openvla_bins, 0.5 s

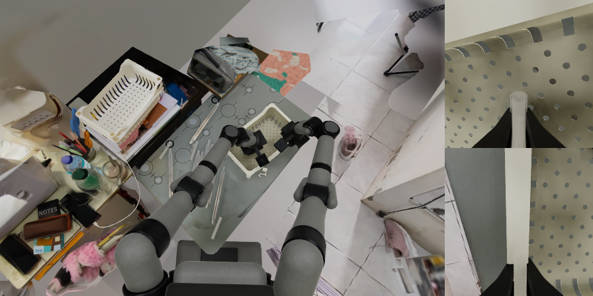R 268 -17 1202, -19 43 88, -65 -73 22, 9. L 143 4 1229, 28 31 91, -87 48 10, 10. Camera 1154, 2 -38 -92

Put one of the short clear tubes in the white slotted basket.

128 128 128 128 128 128 14 127 128 129 128 128 128 20
